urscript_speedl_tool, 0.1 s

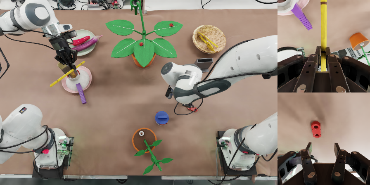R 321 979 302, 58 79 -21, 36 -1 93, 53. L -359 806 442, 29 75 -59, 95 -31 7, 9. Camera 1053, -1 94 35, 100 1 0

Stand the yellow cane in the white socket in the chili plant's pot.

speedl(in_tool([0.013, -0.019, 0.002, 0.02, -0.03, -0.02]), a=5) # right
rq_move(98) # right
speedl(in_tool([-0.032, 0.065, 0.082, -0.10, -0.20, -0.12]), a=5) # left
rq_move(254) # left
